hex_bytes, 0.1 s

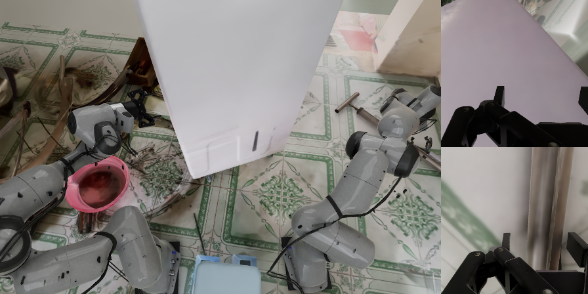R 868 1196 722, 0 100 -1, 75 1 66, 71. L -277 877 681, 59 52 61, -29 -57 77, 89. Camera 1214, -1 88 48, 100 1 0

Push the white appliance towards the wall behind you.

8007F67DD7F97FD7FC30B800800800800800800000
